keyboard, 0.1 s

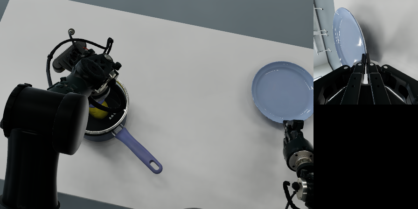R 367 1138 346, 4 63 77, -4 78 -63, 4. L -162 1019 383, -14 98 14, 71 1 70, 62. Camera 1182, 0 94 34, 100 0 0

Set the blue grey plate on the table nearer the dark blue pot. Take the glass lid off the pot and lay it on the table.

R> f1 x4 L> f1 x41
